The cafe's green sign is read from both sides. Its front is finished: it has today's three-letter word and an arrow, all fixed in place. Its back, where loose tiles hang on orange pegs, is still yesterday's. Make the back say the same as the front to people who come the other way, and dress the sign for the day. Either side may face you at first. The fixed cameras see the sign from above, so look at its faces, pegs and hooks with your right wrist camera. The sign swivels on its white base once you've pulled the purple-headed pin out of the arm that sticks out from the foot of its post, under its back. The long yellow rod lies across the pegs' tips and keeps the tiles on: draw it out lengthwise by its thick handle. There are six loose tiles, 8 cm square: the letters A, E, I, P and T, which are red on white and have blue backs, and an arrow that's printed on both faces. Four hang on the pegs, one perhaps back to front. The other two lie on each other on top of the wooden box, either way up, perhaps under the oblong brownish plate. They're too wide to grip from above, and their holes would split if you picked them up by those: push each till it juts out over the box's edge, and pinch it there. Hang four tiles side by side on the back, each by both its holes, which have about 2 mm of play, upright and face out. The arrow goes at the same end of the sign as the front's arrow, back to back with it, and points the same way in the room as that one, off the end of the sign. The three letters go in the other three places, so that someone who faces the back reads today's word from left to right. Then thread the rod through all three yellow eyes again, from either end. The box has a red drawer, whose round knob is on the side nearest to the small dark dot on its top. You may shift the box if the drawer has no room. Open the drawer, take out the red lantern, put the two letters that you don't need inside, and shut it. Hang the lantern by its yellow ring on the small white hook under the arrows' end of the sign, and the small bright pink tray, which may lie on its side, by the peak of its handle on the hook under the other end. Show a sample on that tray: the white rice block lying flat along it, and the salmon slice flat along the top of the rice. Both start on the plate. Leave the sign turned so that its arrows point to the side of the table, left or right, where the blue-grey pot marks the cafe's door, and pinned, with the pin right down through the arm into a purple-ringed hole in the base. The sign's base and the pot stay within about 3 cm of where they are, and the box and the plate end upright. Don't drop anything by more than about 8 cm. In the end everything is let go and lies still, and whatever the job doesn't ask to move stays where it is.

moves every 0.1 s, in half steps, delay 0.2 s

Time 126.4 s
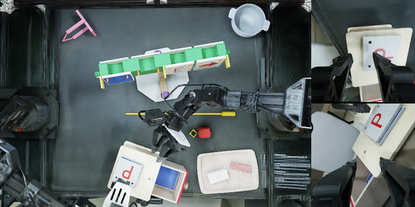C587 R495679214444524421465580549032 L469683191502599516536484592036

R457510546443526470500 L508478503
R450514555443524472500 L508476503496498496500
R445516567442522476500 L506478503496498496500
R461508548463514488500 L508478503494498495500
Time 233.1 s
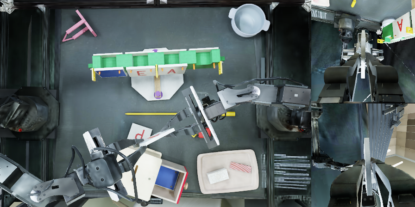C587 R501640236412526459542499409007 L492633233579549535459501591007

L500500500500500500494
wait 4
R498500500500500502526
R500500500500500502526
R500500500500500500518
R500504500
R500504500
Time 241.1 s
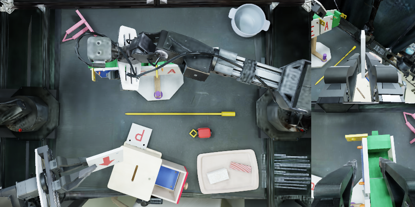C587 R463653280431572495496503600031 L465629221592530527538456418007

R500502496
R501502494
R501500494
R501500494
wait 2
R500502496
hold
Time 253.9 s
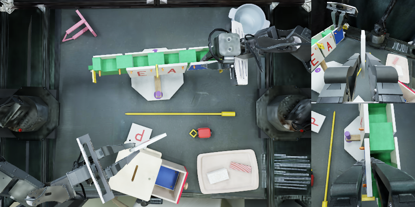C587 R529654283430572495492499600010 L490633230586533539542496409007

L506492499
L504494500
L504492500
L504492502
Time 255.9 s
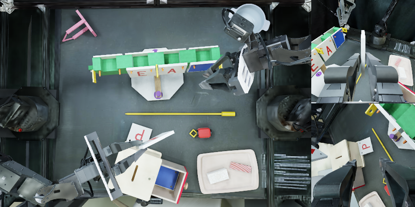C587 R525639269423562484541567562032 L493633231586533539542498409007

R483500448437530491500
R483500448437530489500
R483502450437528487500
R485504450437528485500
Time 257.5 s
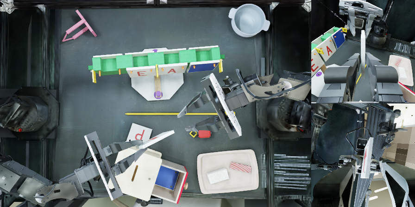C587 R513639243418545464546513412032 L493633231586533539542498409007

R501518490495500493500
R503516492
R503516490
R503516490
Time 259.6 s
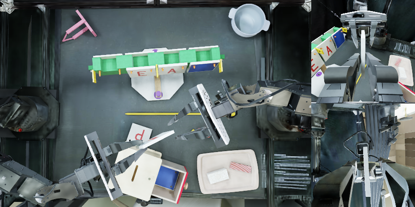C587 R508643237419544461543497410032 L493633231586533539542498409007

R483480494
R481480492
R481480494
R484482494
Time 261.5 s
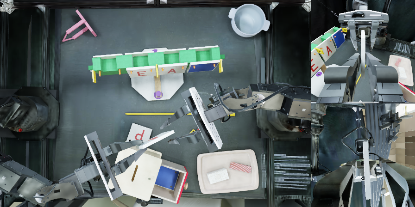C587 R503641235419543460543497410032 L493633231586533539542498409007

R498488502
R498488502
R498492502
R500494502
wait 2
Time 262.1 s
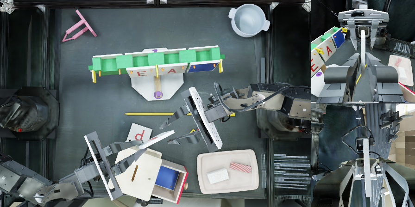C587 R503640235419542460543497410032 L493633231586533539542498409007

R500498500500500500468
R500498500500500500468
R500496500500500500482
R500498500500500500494
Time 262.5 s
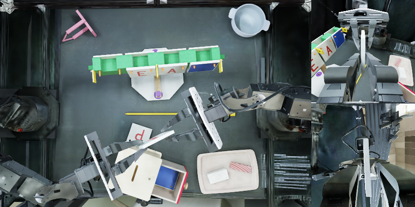C587 R503639235419542460543498410012 L493633231586533539542498409007

R500498500500500500494
R500498500500500500494
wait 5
L500502502500500500526
L500502500500500500526
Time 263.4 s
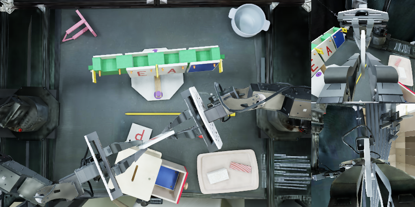C587 R503639235419543460543498410007 L493633231586532539542498409007

L500502500500500500520
hold
L473490487
L446480474
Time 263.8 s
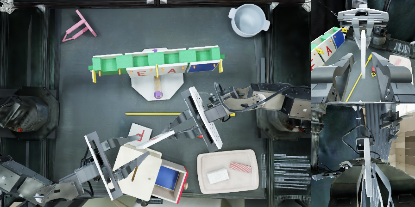C587 R503639235419543460543498410007 L493633231586532539542498409032

L432484473482496500500
L432496477466494500500
L440512494447484503500
L446520500437480504500
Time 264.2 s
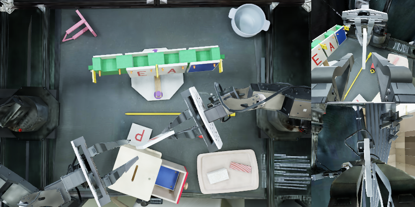C587 R503639235419543460543498410007 L485630228585535539544492411032

R489500507523490506494 L448524501431476503500
R479502512547478515494 L448520497431474503500
R470506519559472516494 L446520494431472505500
R465508523561472516494 L446518492431472505500
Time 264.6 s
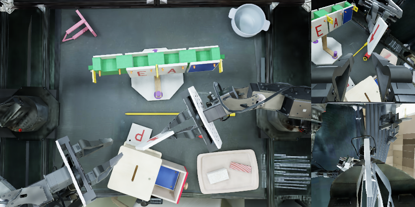C587 R502639235419544461546507412007 L476634229579551535557462427032

R465508529561472516494 L443518492433468507500
R467508529563472517494 L442518494433464509500
R467508529561470514494 L440518494436462512500
R467506529561468514494 L438518494436460512500
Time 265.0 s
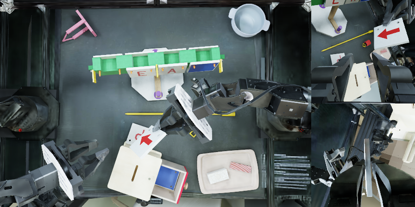C587 R496640238421549463559543432007 L466637229570567526571441461032

R467506531561468514494 L437518491438458514500
R469504531563468515494 L435518489440458516500
R469504531563468515494 L431518491444456520500
R469504531561466514494 L429518489445454523500
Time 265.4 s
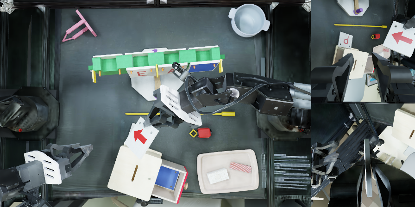C587 R491641242424555466565569467007 L455641229558580515580440504032

R469504531561464514494 L427518486447452525500
R466504533561464512494 L425518486451450527500
R466502533561464512494 L421518484455450529500
R468502535561464512494 L419520484456448534500
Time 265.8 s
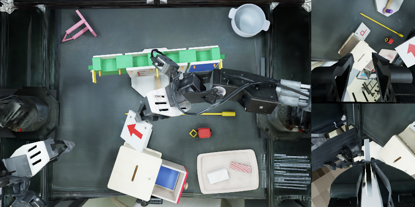C587 R485642246426561471561579510007 L442644228544590503579460546032

R468502535561464512494 L415522483460448538500
R468502535559464510494 L413524483464448540500
R468500535559464510494 L443518488479468526500
R468500535559462510494 L473514491491488513500
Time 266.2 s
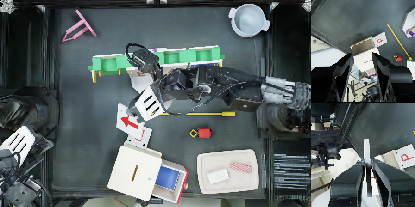C587 R479644251428565477548571552007 L428646226527596490563490577032

R468498535559462510494 L491510493497498506500
R468498533559462508494 L496510496
R468496533560462506494 L498510496
R468494533560460506494 L498510498
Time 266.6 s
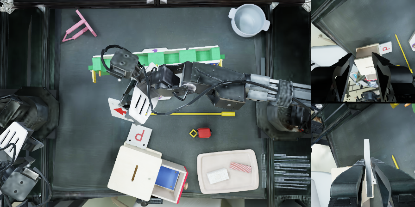C587 R474645255429569482530551581007 L422646225522597486555500583032

R468496533558460506494 L498508498
R469496531556462506494 L498508496
R477508530538476504494 L498508496
R485520527522488502494 L500510496
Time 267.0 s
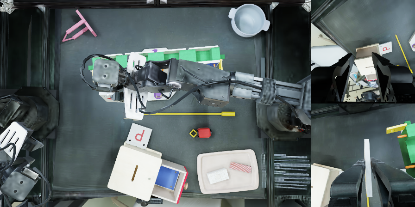C587 R468646262431572491502514599007 L422646225522597486555500583032

R491528525510494503494 L500508496
R495534530 L500508496
R502528524 L500508496
R504516519 L500508496
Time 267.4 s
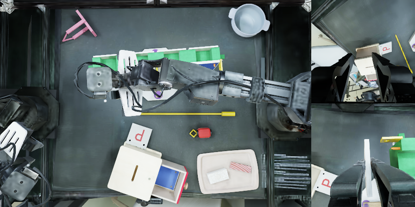C587 R464650265431572494491500600007 L422646225521597486555500584032

R505506509 L500508496
R505502507 L500508496
R505502507 L500508498
R505500507 L500504498
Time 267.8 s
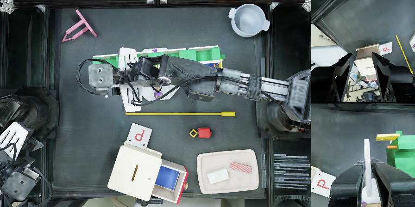C587 R464653267431572494492500600007 L422647225521597486555501583032

R505500507
R505502507
R505502507
R504498504
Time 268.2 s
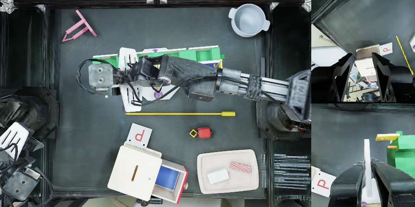C587 R464653267431572494492500600007 L422647225520597486555501583032

R502492504
R502492504
R502492502
R502492502
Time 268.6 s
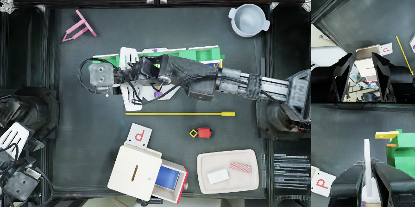C587 R465654268431572494492501600007 L422647225520597486555501584032

R502492502
R502492502
R502492500
R502492500
R502492500
R502492500
R502492500
R502492500
R502494500
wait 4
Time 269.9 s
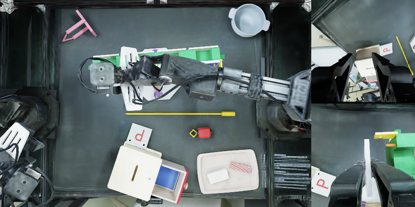C587 R465653268431572494492500600007 L422647225520597486555501584032

R495498510498502502494
R492496515496502504494
R492498515
R492500515
R490502515
R489504513
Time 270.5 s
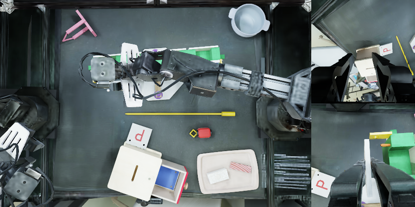C587 R465653270430571494493502600007 L422648225520597486555501584032

R488504515
R486508517
R487510511
R491510505
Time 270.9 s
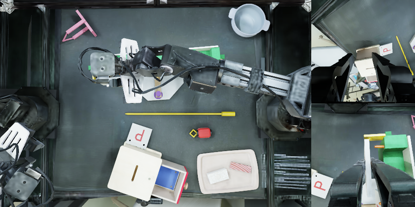C587 R464651273429571494493502600007 L422648225520597486555501584032

R492510499
R492508497
R492508499
R492508499
R492508499
R492508499
R492508499
R494506497
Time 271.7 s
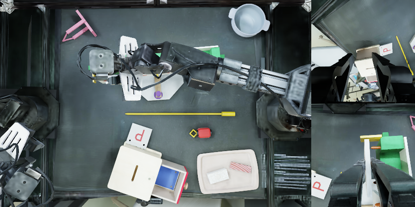C587 R464652274429571494493502600007 L422648225520597486555501584032

R496504498
hold
hold
hold
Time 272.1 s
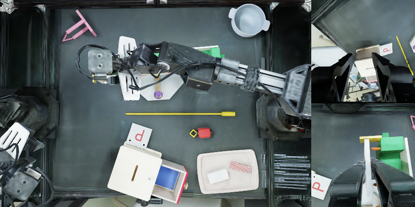C587 R463653274430571494493502600007 L422648225520597486555501584032

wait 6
R498498504
R498498504
R500500504
R500504502
R502506504
R502506504
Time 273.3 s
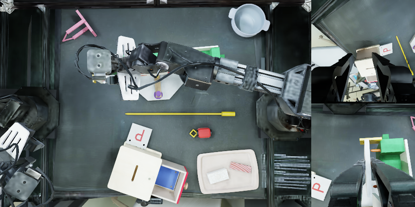C587 R463652274430571493493502600007 L422648225520597486555501584032

R501504506
R501506510
R503506512
R503504514
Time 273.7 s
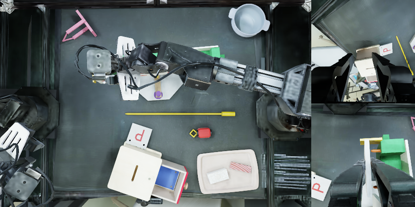C587 R462653274429571493493502600007 L422648225520597486555501584032

R503504510
R501502506
R501502506
R501502506
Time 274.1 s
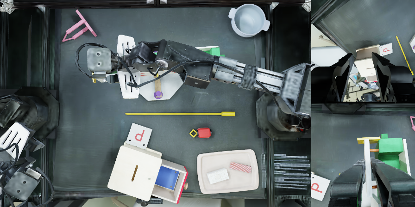C587 R463653275430571493493502600007 L422648225520597486555501584032

R501500506
R502500504
R501500506
R503502506
R501500506
R501500506
R501500506
R503500506
R503500506
R502500504
R502500504
R503500506
R503500506
R502500504
R502500504
R503500506
R502500504
R502500504
R502500504
R502500504
R502500504
R503500510
R502500516502502500494
R501500514
R499500508
hold
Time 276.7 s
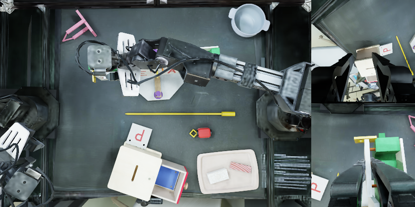C587 R463653277430571494493502600007 L422648225520597486555501584032

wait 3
R499500506
R499502512502500500494
R499502510
R499502506
R500500500500500500526
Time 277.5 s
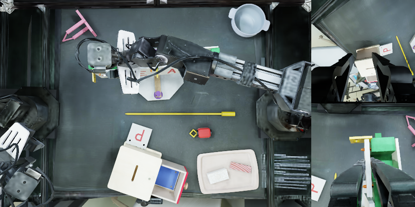C587 R463654278430571495494501600007 L422648225520597486555501584032

R500500498500500500526
R500502498500500498519
hold
R500502496
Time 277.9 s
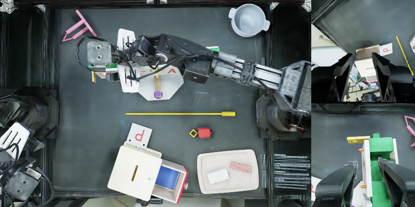C587 R462653279429571495494501600030 L422648225520597486555501584032

R500504496
R501506494
R501506494
R501506494
R515482495
R529458495
R556442502498498498500
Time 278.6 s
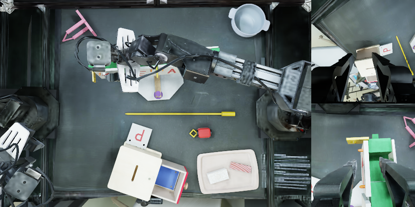C587 R463653279430571495494500600031 L422648225520597486555501584032

R580436504496496498500
R616456510492496495500
R640480510487494491500
R650492509487496491500
